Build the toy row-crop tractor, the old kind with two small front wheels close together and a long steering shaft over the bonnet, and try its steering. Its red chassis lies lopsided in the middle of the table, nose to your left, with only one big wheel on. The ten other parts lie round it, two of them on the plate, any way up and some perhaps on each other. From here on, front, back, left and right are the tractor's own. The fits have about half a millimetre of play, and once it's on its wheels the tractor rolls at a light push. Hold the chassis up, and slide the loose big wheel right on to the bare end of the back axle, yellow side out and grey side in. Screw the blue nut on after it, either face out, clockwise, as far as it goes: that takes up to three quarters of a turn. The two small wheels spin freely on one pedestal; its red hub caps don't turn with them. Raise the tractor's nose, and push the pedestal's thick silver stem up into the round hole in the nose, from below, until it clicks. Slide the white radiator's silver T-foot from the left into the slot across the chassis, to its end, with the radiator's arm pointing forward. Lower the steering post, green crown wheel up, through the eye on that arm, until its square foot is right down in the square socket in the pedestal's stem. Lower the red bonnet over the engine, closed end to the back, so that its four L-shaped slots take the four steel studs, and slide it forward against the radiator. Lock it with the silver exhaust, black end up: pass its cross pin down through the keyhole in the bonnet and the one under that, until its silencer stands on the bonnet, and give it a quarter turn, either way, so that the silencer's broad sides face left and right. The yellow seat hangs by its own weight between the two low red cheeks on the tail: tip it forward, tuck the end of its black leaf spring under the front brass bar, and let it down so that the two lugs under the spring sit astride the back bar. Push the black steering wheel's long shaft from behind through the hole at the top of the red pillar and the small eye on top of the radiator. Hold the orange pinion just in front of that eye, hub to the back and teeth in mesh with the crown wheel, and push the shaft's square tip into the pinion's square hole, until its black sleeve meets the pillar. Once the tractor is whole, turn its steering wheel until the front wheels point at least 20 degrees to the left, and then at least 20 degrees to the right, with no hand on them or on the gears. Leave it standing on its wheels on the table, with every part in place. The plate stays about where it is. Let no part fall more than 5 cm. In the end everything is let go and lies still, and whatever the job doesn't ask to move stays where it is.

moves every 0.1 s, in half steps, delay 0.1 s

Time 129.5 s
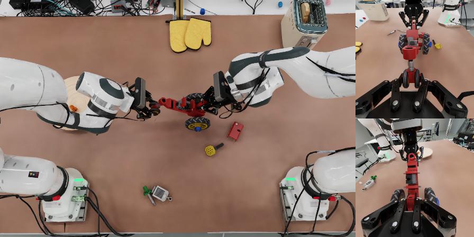C569 R520725350424565497500505600017e620595298 L475730349566575503503501400055e388593289

R504498498 L498498496
R504498498
R504498498
R504498498
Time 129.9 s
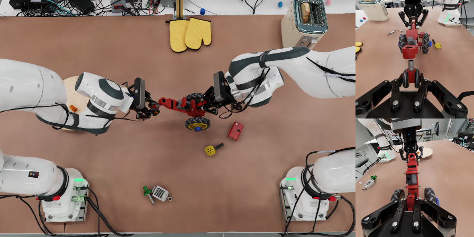C569 R520725350424565497500505600017e620595298 L474730348565576503503502400055e388592288

hold
hold
hold
hold
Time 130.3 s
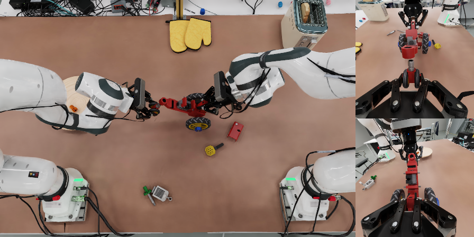C569 R521725350425566497501505600017e620595297 L474730348566575503503502400055e388592288

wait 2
L500498504
L499494507497502499490
L501492506496504500490
L503490505496506500490
L503492505
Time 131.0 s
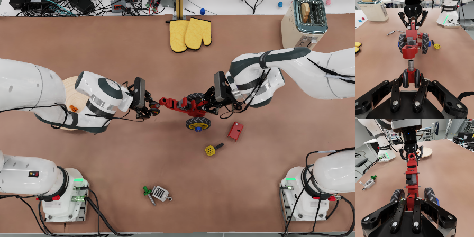C569 R521725350425566497501505600017e620595297 L474729348566575501502500400055e388592288

L503494505
L500496504
L500496504
L501498506
